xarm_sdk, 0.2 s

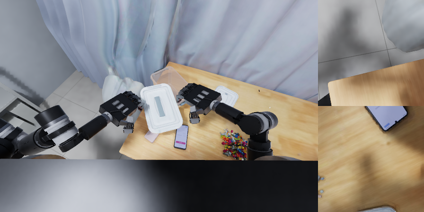R 450 -180 243, -14 67 -73, 85 -29 -43, 117, tips -37 84 168, 54 207 225, 67 239 202, 64 257 170. L 398 163 242, -14 -69 -71, -84 -30 45, 117, tips -34 -91 164, 40 -214 210, 52 -245 187, 49 -263 154. Base. Camera 114 1 904, 50 1 -87, 1 -100 0
right.set_servo_cartesian([450.1, -180.0, 242.6, -149.3, -32.4, 53.5])
right.set_gripper_position(850)
right.move_thumb(-36.6, 84.1, 168.2)
right.move_index(53.6, 207.3, 225.0)
right.move_middle(67.4, 238.7, 202.4)
right.move_ring(64.4, 257.1, 169.7)
left.set_servo_cartesian([398.4, 163.1, 242.0, 147.7, -32.9, -51.8])
left.set_gripper_position(817)
left.move_thumb(-34.4, -91.1, 163.8)
left.move_index(39.6, -213.6, 209.8)
left.move_middle(51.5, -245.3, 186.7)
left.move_ring(48.8, -262.5, 153.8)
base.move(0.0, 0.0, 0.0)

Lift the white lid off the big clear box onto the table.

right.set_servo_cartesian([450.0, -180.1, 242.5, -149.2, -32.4, 53.5])
right.move_thumb(-37.0, 84.2, 167.7)
right.move_middle(66.8, 238.6, 202.4)
left.set_servo_cartesian([398.4, 163.1, 242.0, 147.7, -33.0, -51.7])
left.set_gripper_position(818)
left.move_thumb(-34.3, -91.0, 164.0)
left.move_index(39.2, -213.3, 209.6)
left.move_middle(51.2, -245.2, 186.7)
left.move_ring(48.4, -262.4, 153.8)
base.move(-0.2, -1.0, -0.5)
